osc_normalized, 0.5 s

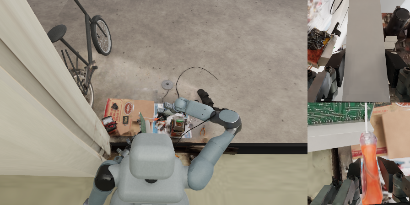R 486 -42 264, 2 52 -85, 100 -4 -1, 26. L 391 78 192, 83 -55 -2, 25 35 90, 45. Camera -119 9 1451, 54 -1 -84, 2 -100 3

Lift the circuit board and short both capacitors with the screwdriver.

[0.137, -0.118, -0.328, 0.019, 0.021, -0.416, 1.00, -0.036, 0.140, 0.027, 0.505, -0.133, -0.066, 1.00]
